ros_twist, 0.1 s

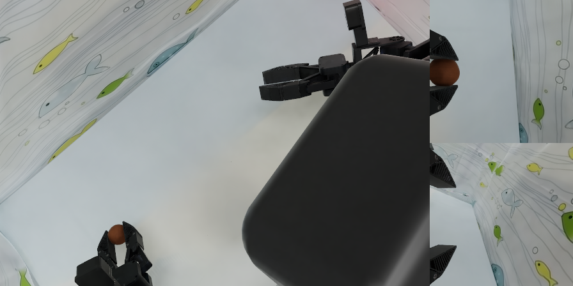R 246 -185 194, 66 70 -25, 25 -53 -81, 78. L 271 213 116, 62 -33 -71, -36 -93 12, 35. Camera 147 65 1111, 10 -11 -99, -75 -66 0

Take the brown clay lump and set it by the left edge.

right_twist: {linear: {x: -0.007, y: -0.002, z: -0.007}, angular: {x: -0.01, y: 0.00, z: -0.05}}
right_gripper: {position: 0.078}
left_twist: {linear: {x: 0.030, y: 0.191, z: -0.095}, angular: {x: 0.34, y: 0.48, z: 0.88}}
left_gripper: {position: 0.027}
